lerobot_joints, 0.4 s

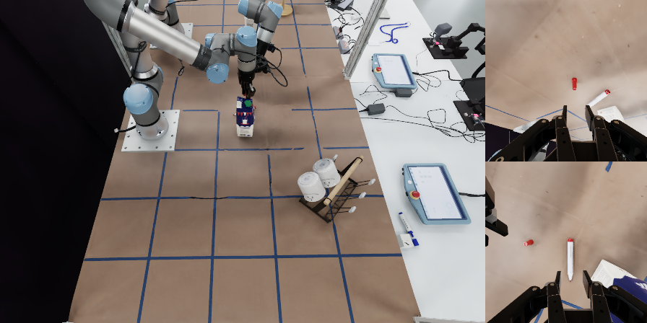R joints 88 -87 121 -124 -90 -26, 453 -255 117, -1 0 -100, 41 -91 0, 39. L joints -112 -121 -88 -73 57 -70, 468 -113 113, -37 -44 -82, 77 -64 -1, 34. Camera 434 -1122 1008, 0 49 -87, 100 -1 -1
{"right_j1.pos": 87.8, "right_j2.pos": -87.2, "right_j3.pos": 120.8, "right_j4.pos": -124.1, "right_j5.pos": -89.5, "right_j6.pos": -26.5, "right_grip.pos": 44, "left_j1.pos": -112.0, "left_j2.pos": -121.2, "left_j3.pos": -87.5, "left_j4.pos": -73.1, "left_j5.pos": 57.2, "left_j6.pos": -69.9, "left_grip.pos": 38}

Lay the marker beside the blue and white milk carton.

{"right_j1.pos": 87.8, "right_j2.pos": -87.9, "right_j3.pos": 120.3, "right_j4.pos": -123.1, "right_j5.pos": -89.5, "right_j6.pos": -26.5, "right_grip.pos": 43, "left_j1.pos": -111.8, "left_j2.pos": -120.6, "left_j3.pos": -87.2, "left_j4.pos": -73.8, "left_j5.pos": 57.4, "left_j6.pos": -69.7, "left_grip.pos": 38}
